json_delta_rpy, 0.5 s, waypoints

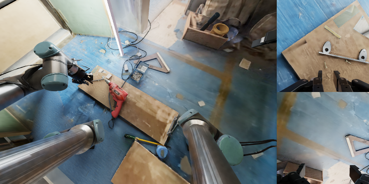R 375 -446 413, 46 3 -89, 3 100 5, 87. L 377 376 79, 0 0 -100, 40 -92 0, 26. Camera 112 1 646, 33 1 -95, 1 -100 -1

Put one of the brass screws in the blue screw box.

{"left": {"position": {"x": 8.4, "y": 6.7, "z": -42.9}, "rotation": {"roll": 0.0, "pitch": -0.1, "yaw": 1.3}}}
